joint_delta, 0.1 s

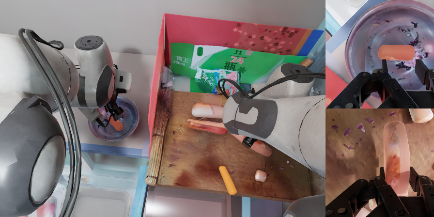R joints 38 13 -35 -137 13 146 -65, 497 -231 115, -2 0 -100, -84 55 1, 39. L joints -14 18 14 -130 -9 147 44, 537 251 94, -1 1 -100, 63 78 0, 47. Camera 112 0 882, 51 8 -85, 16 -99 0

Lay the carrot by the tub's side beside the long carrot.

R515489529498480504416461 L500500500500500500500501
